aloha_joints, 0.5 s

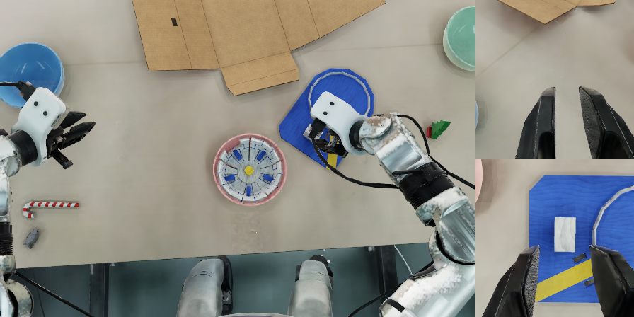R joints -82 -63 82 17 65 38 36, 352 -157 50, 29 40 -87, 79 -61 -1, 39. L joints -85 85 -76 29 -64 24 -57, 365 246 160, 54 -54 -65, -71 -71 0, 19. Camera 140 12 826, 22 -1 -98, -5 -100 0
[-1.491, 1.488, -1.331, 0.507, -1.121, 0.427, -1.002, 0.23, -1.435, -1.103, 1.438, 0.289, 1.137, 0.666, 0.623, 0.48]

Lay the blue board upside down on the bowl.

[-1.491, 1.488, -1.331, 0.507, -1.121, 0.427, -1.002, 0.24, -1.387, -1.021, 1.441, 0.374, 1.130, 0.617, 0.591, 0.49]
